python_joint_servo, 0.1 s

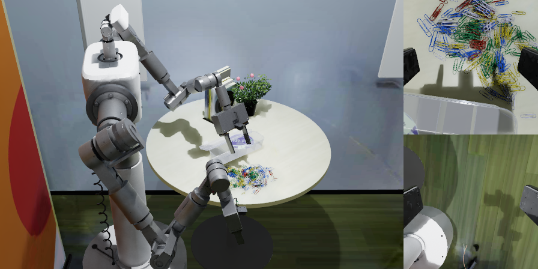R joints 122 -71 -82 -115 22 131 1, 403 -423 84, 28 1 -96, 1 -100 0, 94. L joints -123 -93 149 -106 -23 93 -17, 510 35 121, 28 -42 -86, -82 -58 2, 94. Camera 114 -1554 1297, 12 82 -56, 99 -14 0
right.servo_j([2.124, -1.246, -1.431, -2.008, 0.376, 2.295, 0.018])
right.gripper.move(0.094)
left.servo_j([-2.147, -1.625, 2.609, -1.841, -0.403, 1.620, -0.292])
left.gripper.move(0.094)

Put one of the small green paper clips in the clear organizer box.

right.servo_j([2.116, -1.245, -1.429, -2.016, 0.378, 2.294, 0.019])
left.servo_j([-2.129, -1.632, 2.617, -1.845, -0.372, 1.600, -0.268])
